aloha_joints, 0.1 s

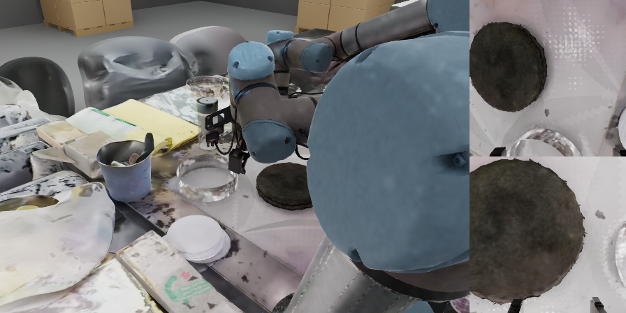R joints 86 -75 103 -113 -83 41, 541 -141 125, -7 13 -99, 70 72 4, 60. L joints 56 -108 131 -141 -98 -51, 420 109 225, 31 -37 -88, -19 88 -44, 88. Camera -55 676 669, 58 -63 -52, -73 -68 1
[0.976, -1.879, 2.294, -2.465, -1.708, -0.884, 1.00, 1.508, -1.317, 1.802, -1.974, -1.442, 0.715, 0.69]

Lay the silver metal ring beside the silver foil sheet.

[1.049, -2.082, 2.184, -2.081, -1.545, -0.659, 1.00, 1.660, -1.176, 1.588, -1.956, -1.535, 0.424, 0.48]
